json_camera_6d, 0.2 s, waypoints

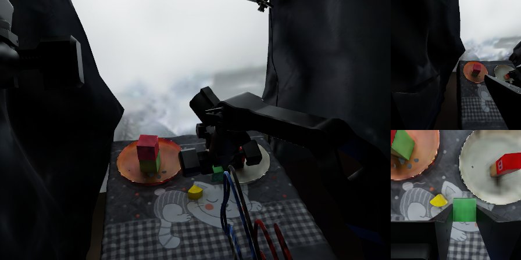R 51 103 742, -8 56 82, 97 -15 20, 27. L -243 -76 426, -12 -2 99, 99 -9 12, 72. Camera 624, 0 -79 -61
{"right": {"position": [0.051, 0.103, 0.742], "rotation": [-0.234, -0.816, 0.529, 0.969, -0.149, 0.199], "gripper": 0.027}, "left": {"position": [-0.243, -0.076, 0.426], "rotation": [-0.086, -0.996, -0.029, 0.989, -0.089, 0.119], "gripper": 0.072}}

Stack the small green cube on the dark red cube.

{"right": {"position": [0.101, 0.066, 0.776], "rotation": [-0.298, -0.813, 0.501, 0.949, -0.197, 0.245], "gripper": 0.021}, "left": {"position": [-0.243, -0.076, 0.426], "rotation": [-0.086, -0.996, -0.031, 0.989, -0.089, 0.119], "gripper": 0.072}}
